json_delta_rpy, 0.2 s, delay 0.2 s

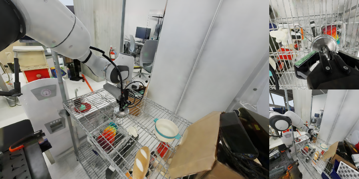R 749 88 47, 0 -1 -100, -1 100 -1, 17. Camera 374 -325 512, 66 57 -49, 70 -70 12

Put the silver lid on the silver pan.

{"arm": {"grip": 0.43}}
